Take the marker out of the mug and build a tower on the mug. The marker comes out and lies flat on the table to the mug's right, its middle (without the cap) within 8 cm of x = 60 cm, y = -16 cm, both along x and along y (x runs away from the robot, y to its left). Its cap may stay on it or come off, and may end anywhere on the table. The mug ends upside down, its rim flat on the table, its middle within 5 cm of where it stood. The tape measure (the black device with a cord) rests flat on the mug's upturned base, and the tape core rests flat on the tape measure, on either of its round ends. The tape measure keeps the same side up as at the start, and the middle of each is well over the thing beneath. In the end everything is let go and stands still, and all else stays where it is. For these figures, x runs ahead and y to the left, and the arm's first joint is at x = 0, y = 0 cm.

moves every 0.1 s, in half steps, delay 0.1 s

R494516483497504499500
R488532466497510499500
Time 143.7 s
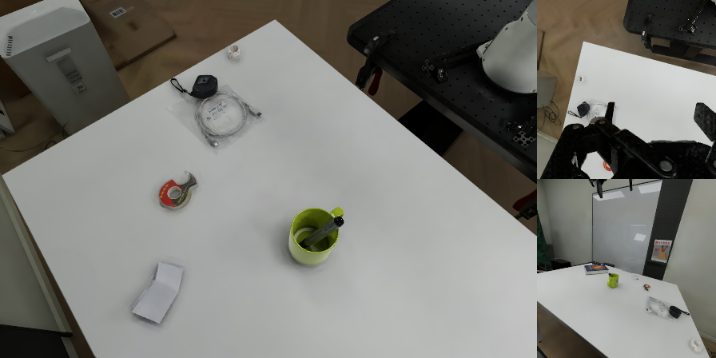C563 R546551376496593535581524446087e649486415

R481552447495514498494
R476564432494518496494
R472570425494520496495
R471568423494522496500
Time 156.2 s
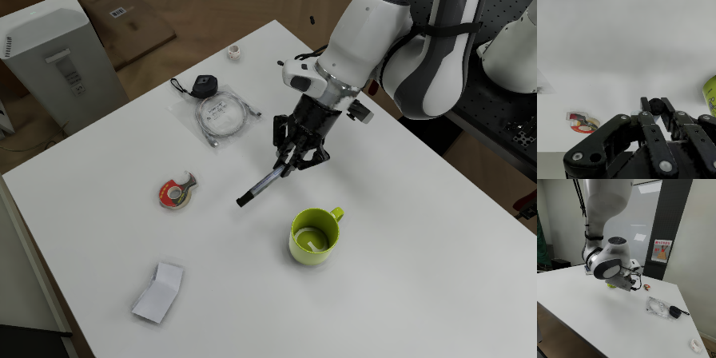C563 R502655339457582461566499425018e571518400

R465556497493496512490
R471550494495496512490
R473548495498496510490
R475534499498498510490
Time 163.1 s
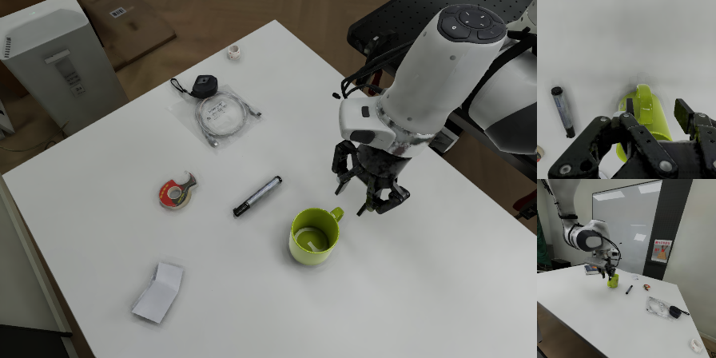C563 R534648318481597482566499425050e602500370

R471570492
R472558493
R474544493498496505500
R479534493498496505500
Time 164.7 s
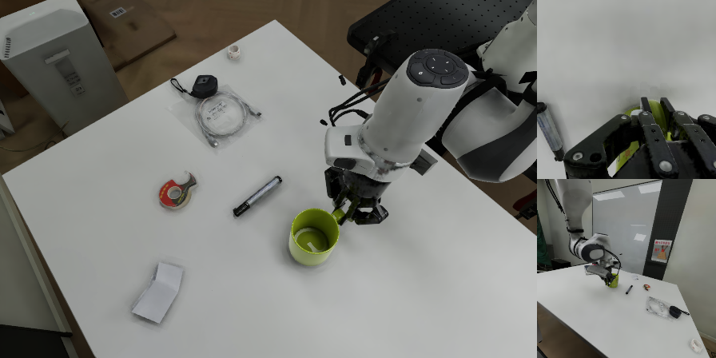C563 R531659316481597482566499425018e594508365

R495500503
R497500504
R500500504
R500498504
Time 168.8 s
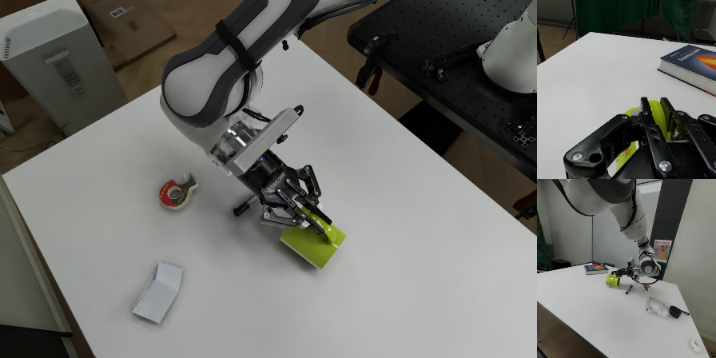C563 R523640304574528439438495422018e561551377

R506490499506498490490
R506490499506498490490
R506490499506498490490
R507490501506498490490
R507490501506498490490
R507490501505498493490
R508490503505498493490
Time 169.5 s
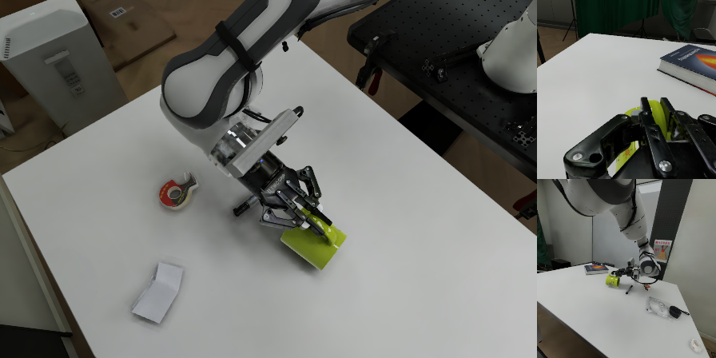C563 R522640303574528439437496422018e561551377

R508490503504496494490
R509496500504496494490
R509500500504496494490
R510506497505496496490
R510510497503496496490
R509510500505498496490
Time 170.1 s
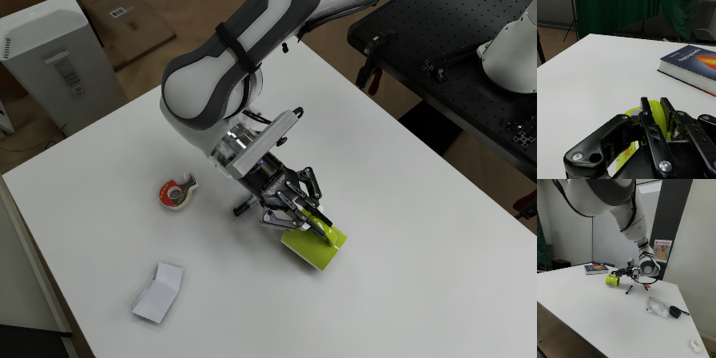C563 R523640303574528439438496422018e561551377

R507510501505498496490
R507510501505498497490
R507510501505498497490
R507510501505498497527
R507510501505498497528
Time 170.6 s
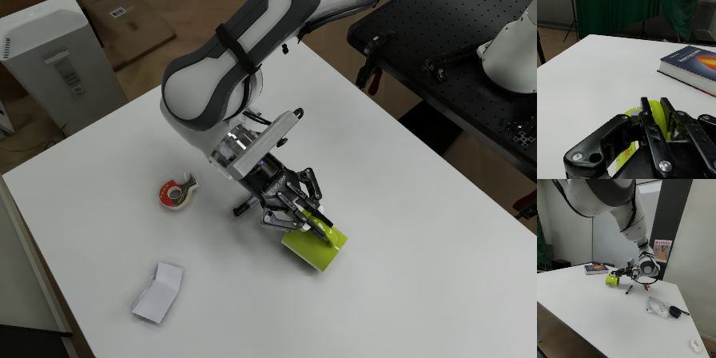C563 R523640303575527439438496422018e561552377

R507510501505498497527
R505508502505498497519
R501502502504498498510
R497498504
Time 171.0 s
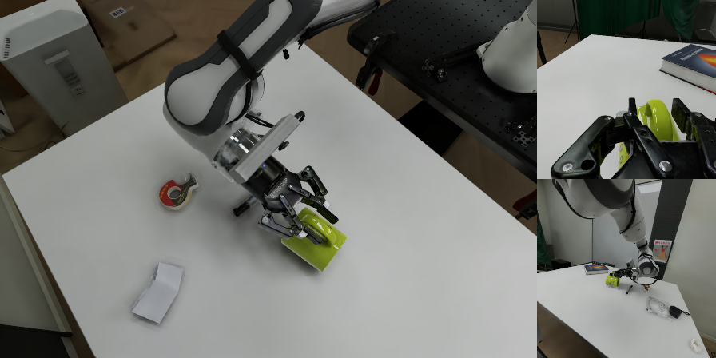C563 R524642302575527440438497422045e561553376

R498494505
R498494505
R498494505
R498494505
R498494505
R500494504
R499494507512498512500
R499496507520498523500
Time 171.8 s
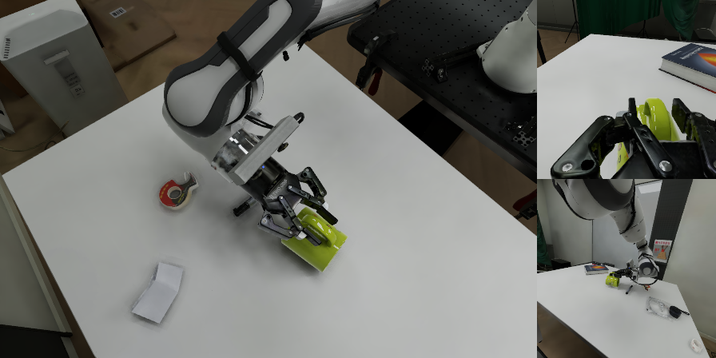C563 R524642302575528440438497421045e561552375

R500496509530498534500
R505488511535500541500
R512482514537500544500
R517480521538500546500
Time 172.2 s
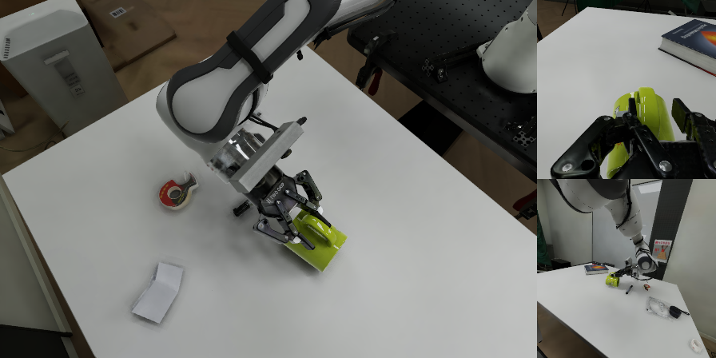C563 R520645301568549446439497421045e566544371

R521480525538502546500
R524482531537502544500
R527484533537502544500
R527484536536502542500
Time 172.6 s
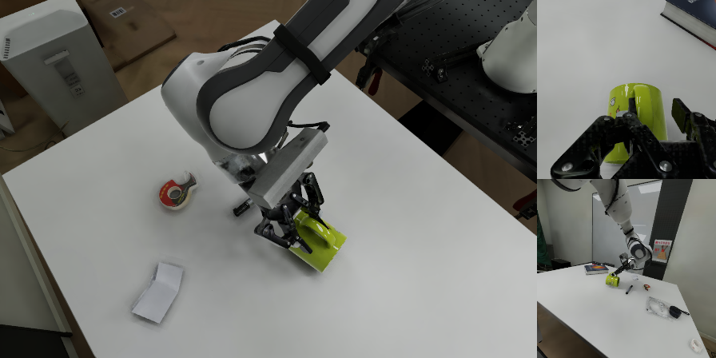C563 R519645300554572457440498420045e575530365

R527484536536502542500
R524484535536502542500
R524484535537502544500
R524484535535502545500
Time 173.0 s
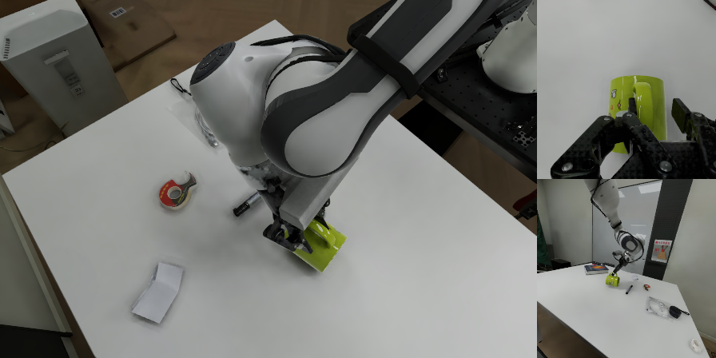C563 R519645301536589472440499420045e586520359

R524484535535502543500
R522486536535502543500
R520486537535502543500
R518486536534502541500
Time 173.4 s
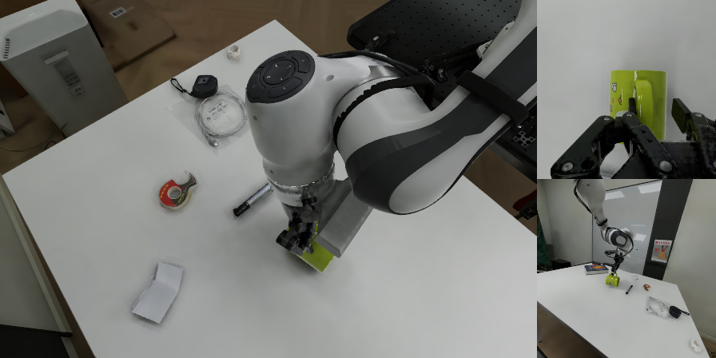C563 R518645301513599489440499420045e597515354

R518486536532502542500
R517486534532500542500
R515486535532500542500
R514488533534500541500
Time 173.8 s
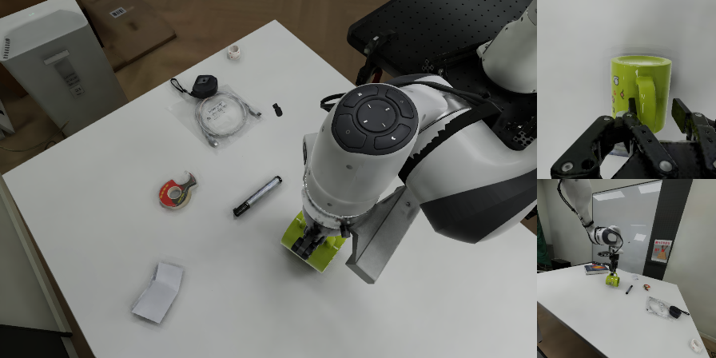C563 R519645302494600504439500420045e606513349

R509492531535500543500
R504498531535500543500
R499502530535500545500
R494504529535500545500
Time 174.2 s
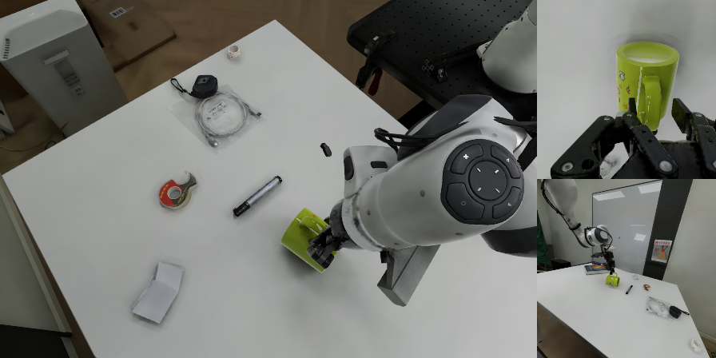C563 R521643303470593523439500421045e621516341

R490502529536500547500
R487502529536498547500
R487498529535498543500
R486496527533500540500
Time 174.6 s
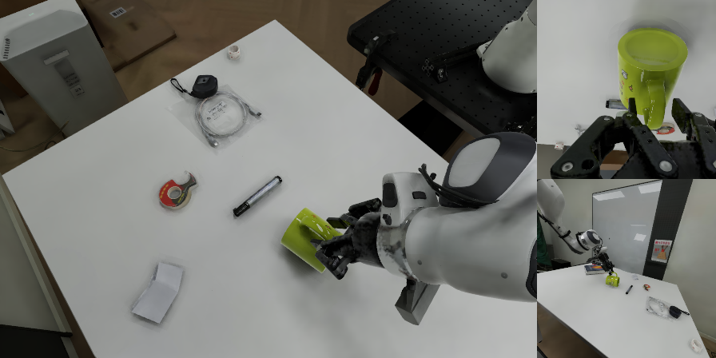C563 R521644304451579537440499420045e633525333

R484492526525500528500
R483490524517502516500
R485488525511502508500
R486486527508504503500
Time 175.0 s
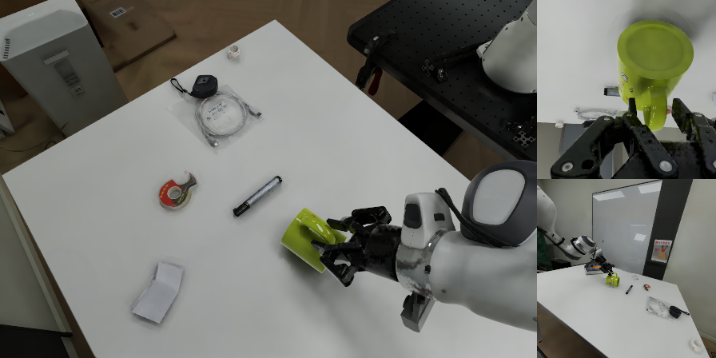C563 R520645304441569542441498419045e641533329

R492484524506504499500
R495486522506504499500
R498488523505504497500
R498490523505502497500
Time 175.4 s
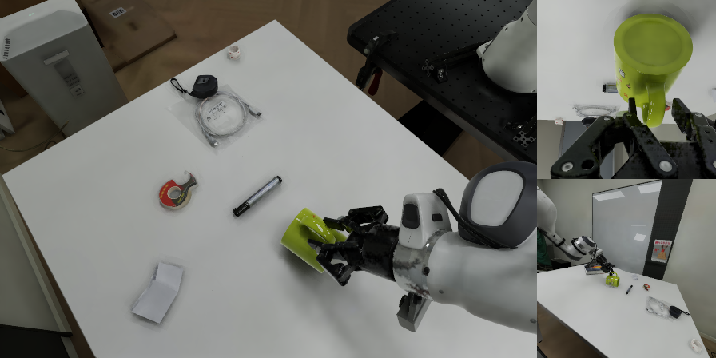C563 R519644304441569542440498420045e641534328

R499492525505502497500
R501492524505502497500
R501492524505502497500
R501492524505502497500
R501492524505502497500
R501492524505502497500
R502494521505504497500
R503496519
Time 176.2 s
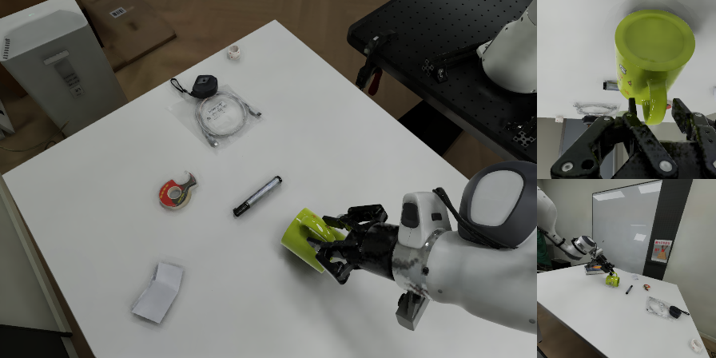C563 R519643305441568543440499420045e641534328

R503498512
R504498507
R504498507
R503498505
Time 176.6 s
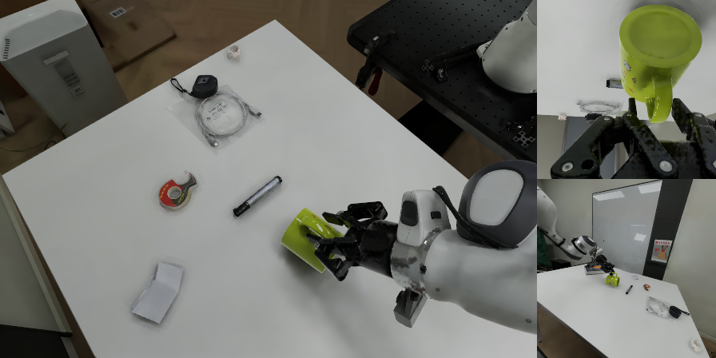C563 R519643306441567545439500421045e641534328

R503498505
R503500505
R503500505
R503500505
R503500505
R503500505
R503500505
R504500505
R504500503
R505500502
R505500502
R499498498
R493496495503500496500
R493496495
R494496492
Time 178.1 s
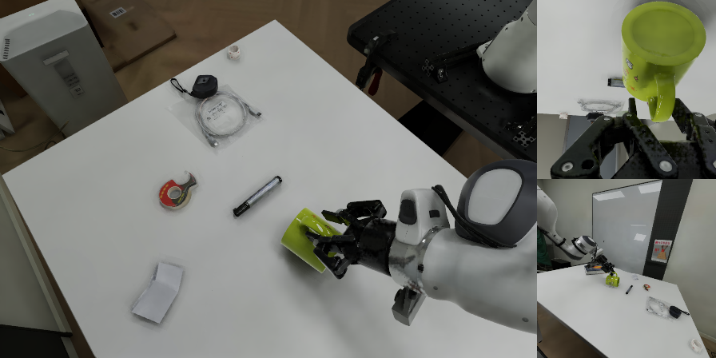C563 R518642307442567546439501421045e641534328

R496498491501500497460
R497500490501500497460
R498502492500498496460
R499504494500498496467
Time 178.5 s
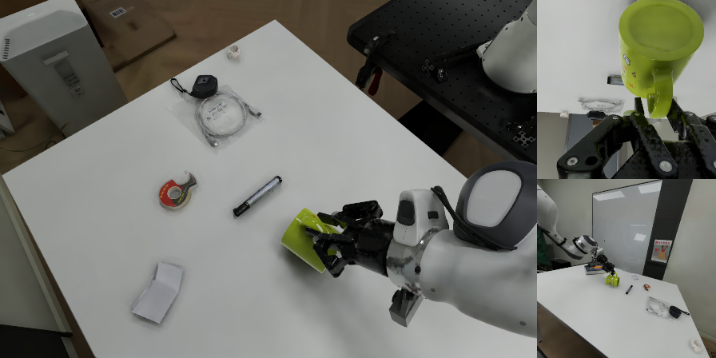C563 R517642307442567546438501421022e640534328

R502504495500498496478
R502504495500498496481
R502504495500498496481
R502504495500498496481
R502504495
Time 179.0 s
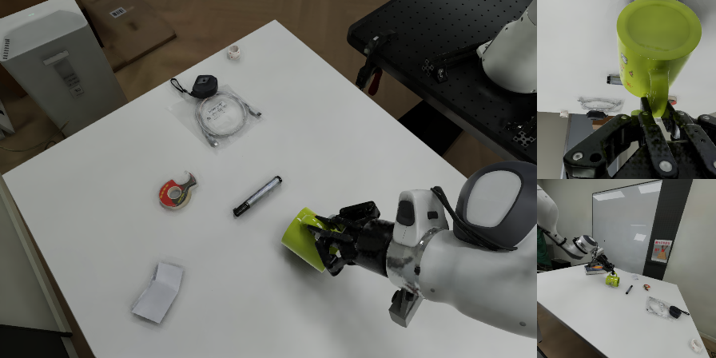C563 R517642307442567546438501421018e640534328

R502504495
R502504495
R503504496
R498496501488500488490
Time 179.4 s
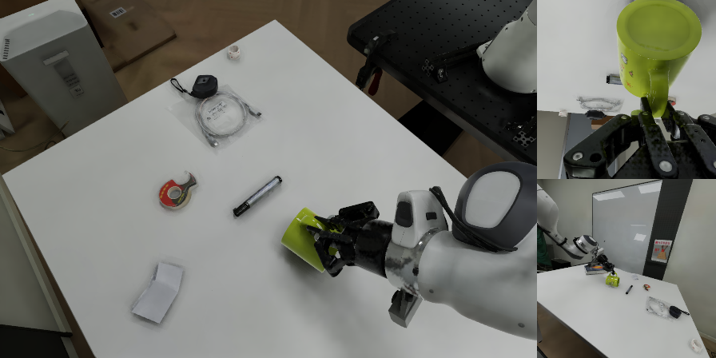C563 R517642307442567546439502421018e639534328

R492488506479500479490
R486482512469500468490
R485476514461500461490
R487476515458500456490
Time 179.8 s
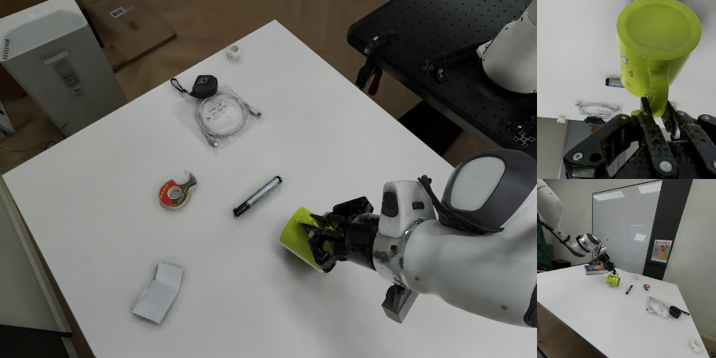C563 R515641308448574543439503421018e633529331

R494476516457500454490
R500482513456500455490
R503488512457500457490
R505498511459500458490
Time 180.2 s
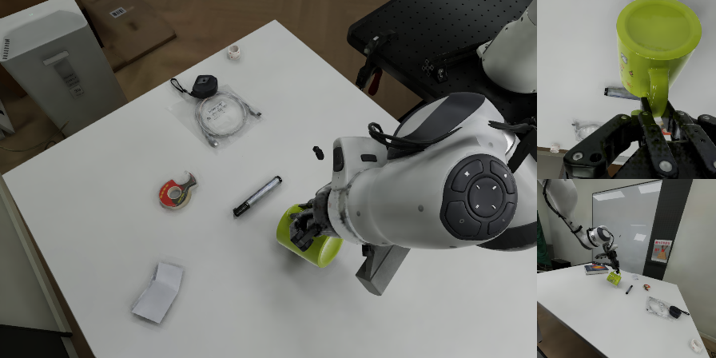C563 R510638311470592526439502421018e616516343

R506504513460500459490
R508512512464500458490
R507518510465500457490
R505522506465500457490
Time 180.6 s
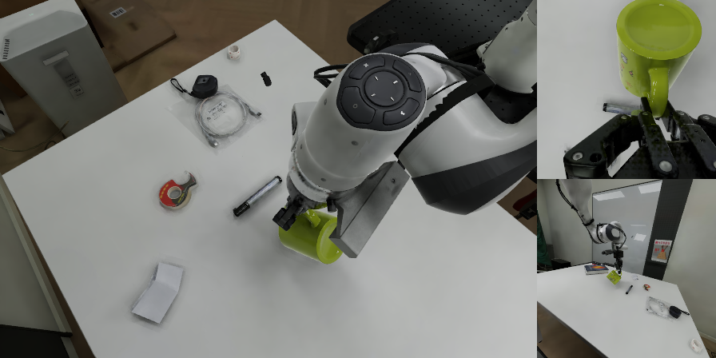C563 R509638313490599507440500420018e604510353

R504528505465502457490
R504534505467502456490
R506540504467502456490
R503550501469502455490
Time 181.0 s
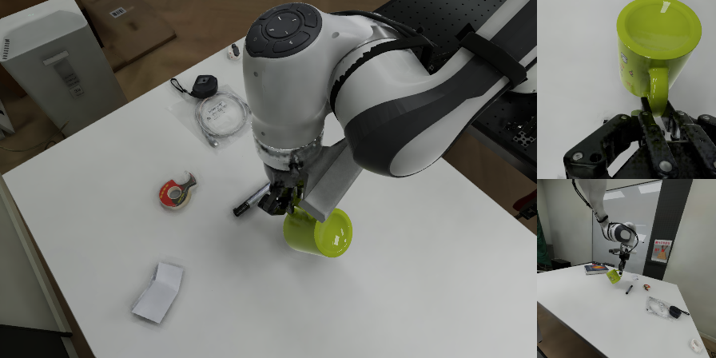C563 R508639315512599489440498420018e593512361

R502562499469502455490
R502574495469504455490
R501580493471504454490
R503582492473504458490
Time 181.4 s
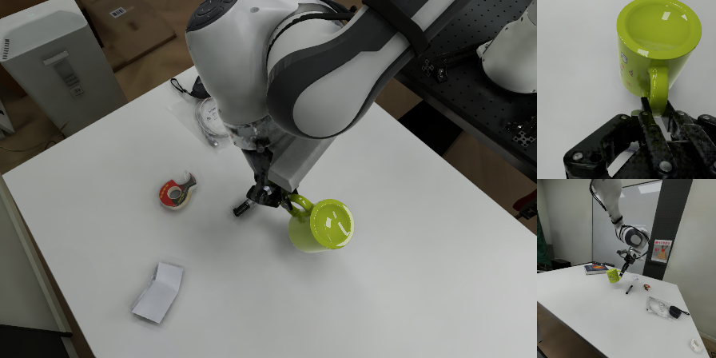C563 R508643316532591473440497420018e582518367

R504578489477504462490
R507572488482504467490
R510564484487504473490
R512558483489504477490
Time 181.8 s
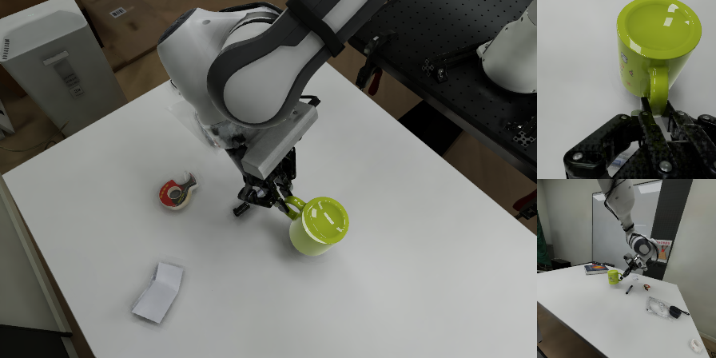C563 R507648317545582463440497420018e573527370

R514556484490504476490
R516554488490504476490
R517556489490504476490
R516554492492504479490
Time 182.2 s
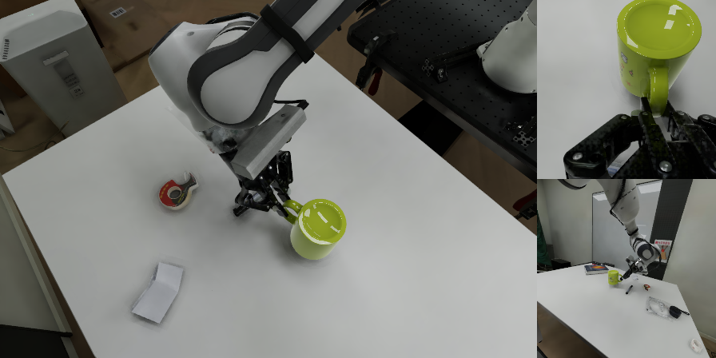C563 R507651316551576459441496420018e569534372

R516550492497504484490
R518544491500506487490
R519538489501506488490
R523536489501506488490
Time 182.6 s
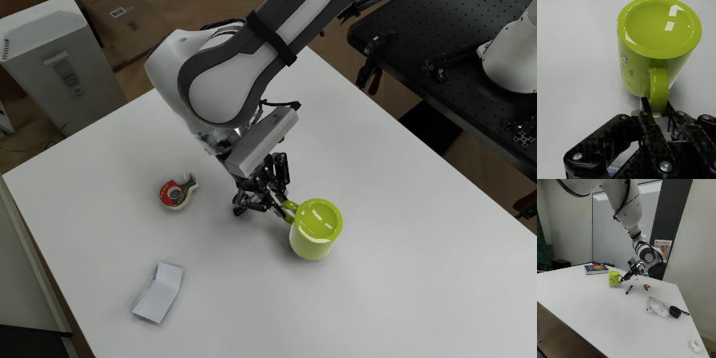C563 R506652316552574458441496420018e567537373

R524536490501506488490
R523536493503506488490
R523536493503506488490
R523538493503506488490
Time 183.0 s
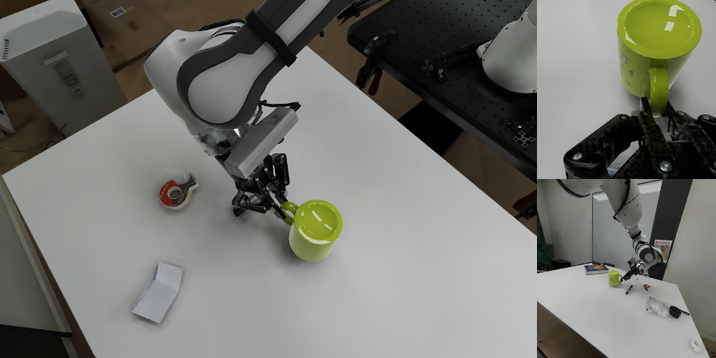C563 R506652316552574457441495419018e567537373

R524538495504506489490
R524540495504506489490
R524538495504506489490
R524538495504506489490
R524538495504506489490
R500500500500500500490
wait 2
R508506503
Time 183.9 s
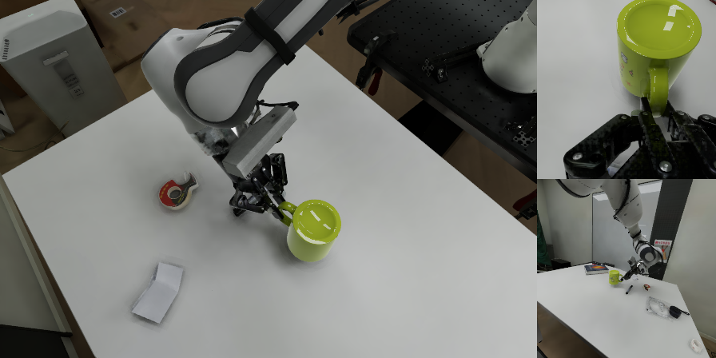C563 R504651315551574457442493419018e567537373

R514510506
R516512506
R513512505
R512512503
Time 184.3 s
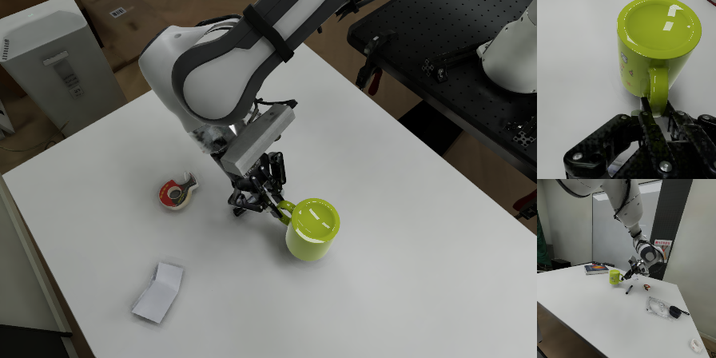C563 R504650315552574457442494419018e567537373

R513512500
R516520501
R519526502504502494490
R521532503504504494490
R521536503505504493490
R521538501505504493490
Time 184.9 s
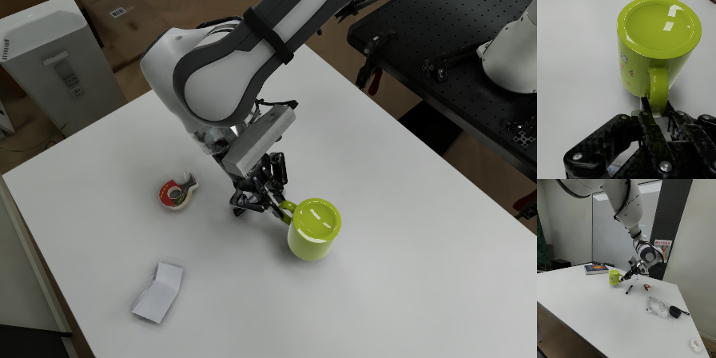C563 R506652316553573457442495419018e566538373

R520540499505504493490
R520540499505506493490
R519538497505506493490
R519538497505506493490
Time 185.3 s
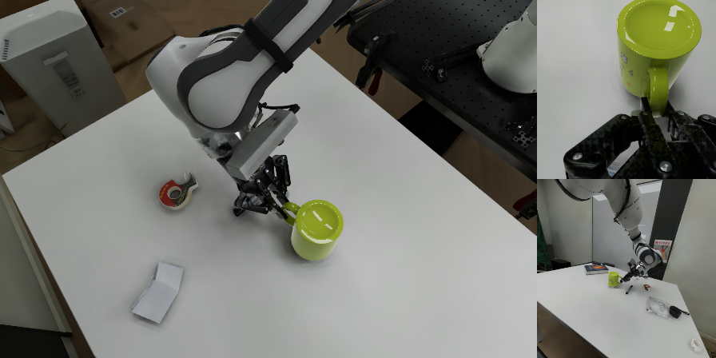C563 R507655317554573458441497419018e566540373

R518538496506506495490
R518538496508506494490
R518538496508508494490
R513532494506508495490
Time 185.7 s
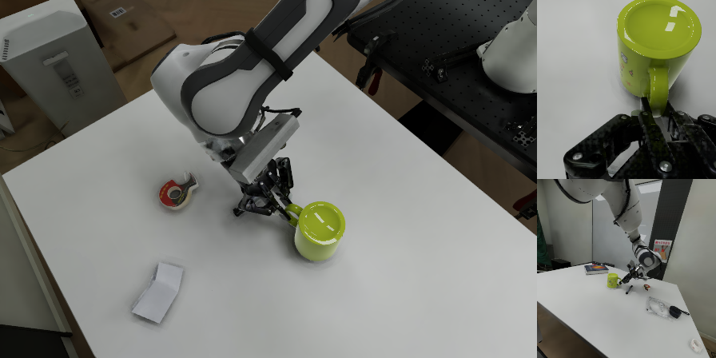C563 R509658317556572458441498419018e565541372

R510528493506506495490
R508522494507506496490
R505520493505506497490
R505518493505506497527
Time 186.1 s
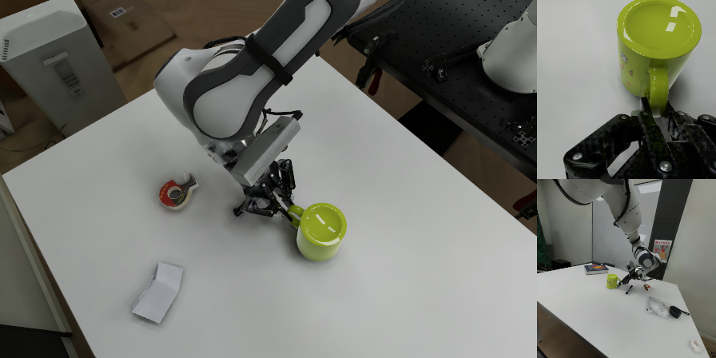C563 R510659317556572458441499419018e565542372

R505518493505506497527
R505518493505506497527
R506520495505506497519
R505520496507506496509
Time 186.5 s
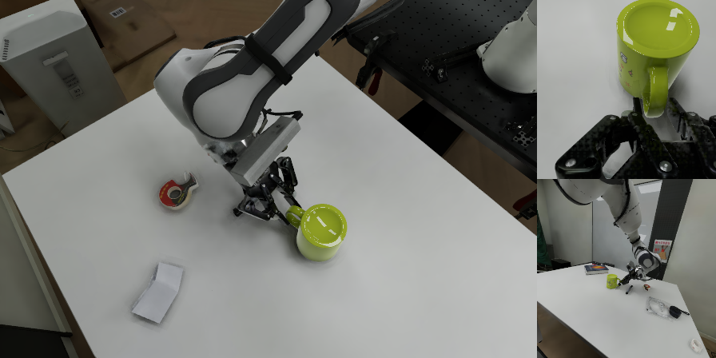C563 R510659317556571458440499420045e565542372

R505520497506504499500
R505520497506504499500
R505520497506504499500
R505520497506504499500
R504520498506504499500
R504520500506504499500
R504520500506502499500
R493502508506502499500
R480482519506502499500
R458458545508500503506
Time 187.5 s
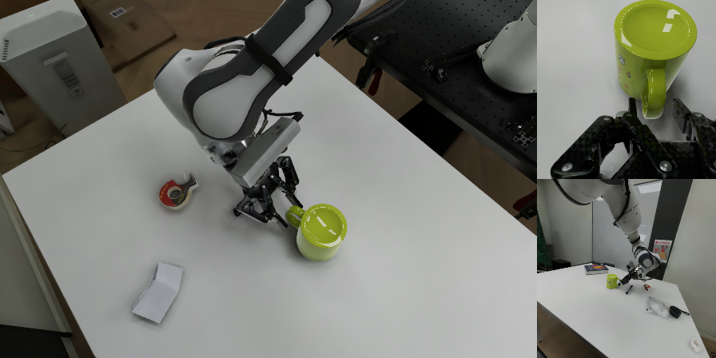C563 R509658316556571458440500420045e565541373

R441440571508498507506
R439450590511492513522
R445466598512490516517
R454486598514484520514
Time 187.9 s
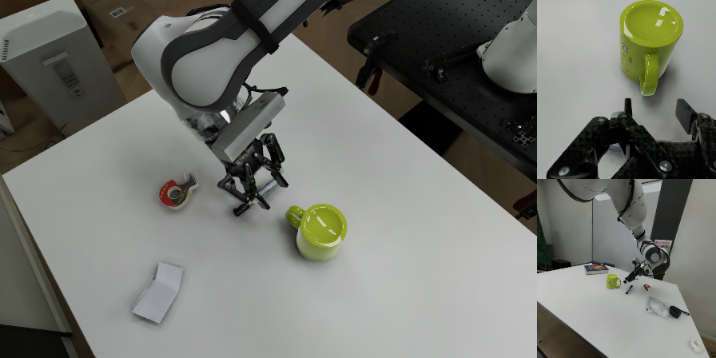C563 R499649327552575460441498419064e565539376

R476502570512486514500
R478508569512484514515
R473508573511484519515
R464506586513482522513
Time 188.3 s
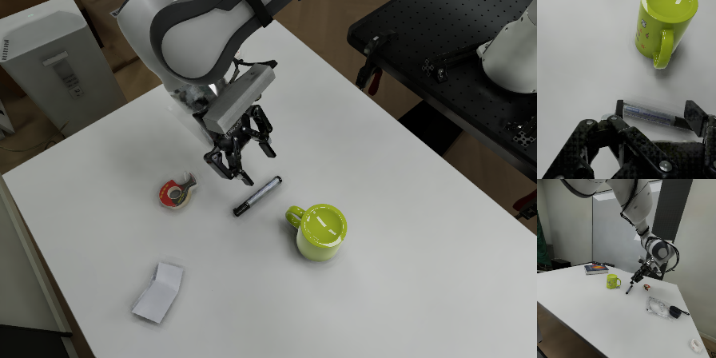C563 R495647337549580466446498416080e565537378

R469506569510486520500
R468506571510486520500
R466506577511484522500
R462508590512482525500
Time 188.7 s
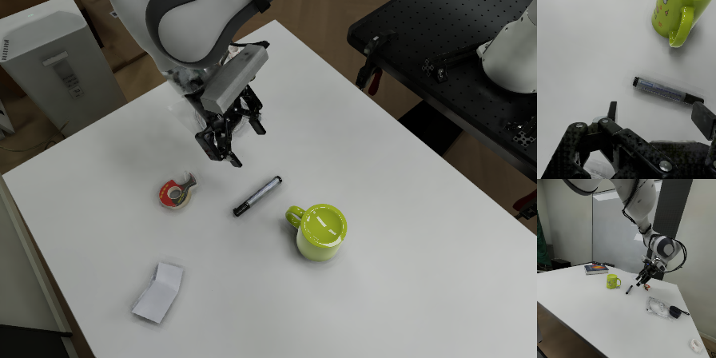C563 R489645347544585473452497412083e565535380

R472508570510486520500
R473506573511486522500
R472504578510484524500
R467504587511482526500
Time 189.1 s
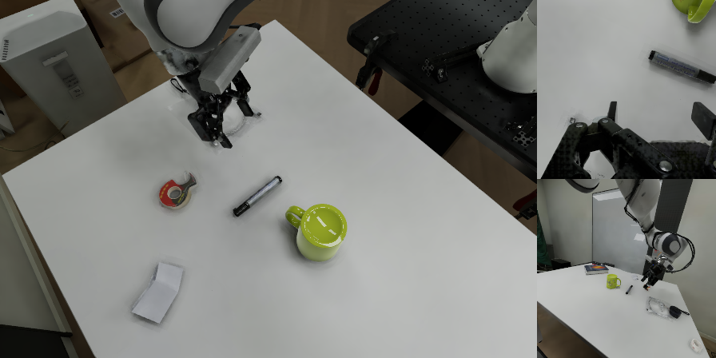C563 R483645358537590478458496409083e565533381

R478504569510486520500
R477502571510486520500
R473502578511484522500
R467502587511480523500
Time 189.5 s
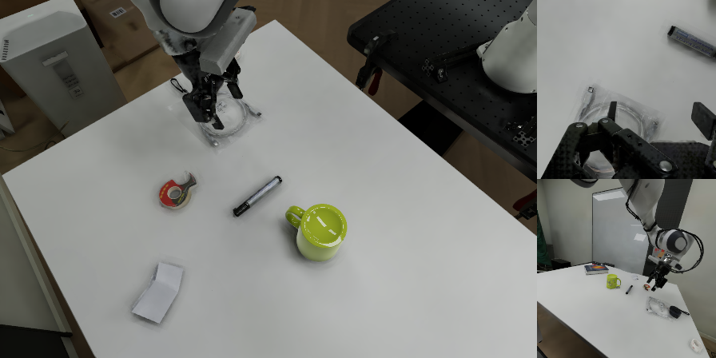C563 R477643368530594484464495407083e566531383

R478504569509484518500
R477502571510484520500
R473502576511484522500
R466500586512480525500
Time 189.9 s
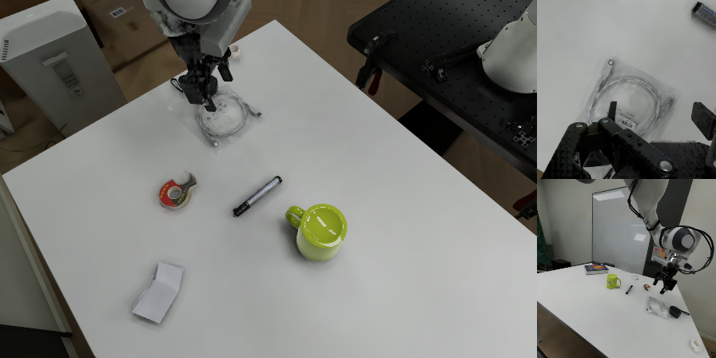C563 R472642378522597489470496405083e566529385

R479500566510484520500
R478500569510484520500
R473500573511482522500
R467500583511480523500
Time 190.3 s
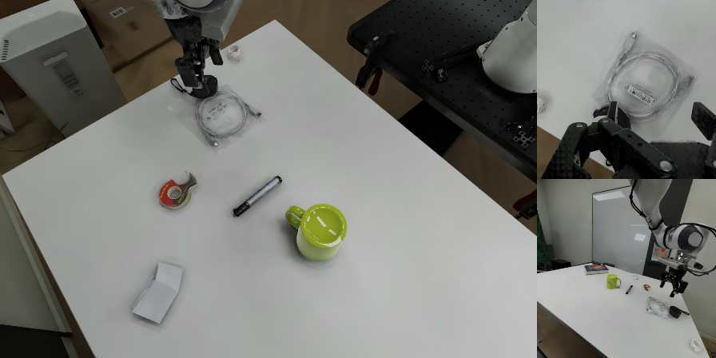C563 R467641387515599493476497403083e567527386

R479502566509484518500
R483520557508486516500
R485534547507486514500
R487542542509486513500
